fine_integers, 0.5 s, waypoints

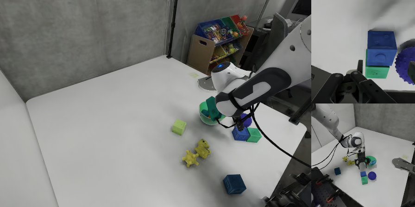R 511 -65 98, -30 -42 -86, 83 -56 -1, 70. Camera 281 543 655, 65 -38 -67, -47 -88 4
51088,-6506,9847,24814,13291,-6972,6998

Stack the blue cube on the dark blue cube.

48881,-9570,2745,24998,13041,-6768,6983
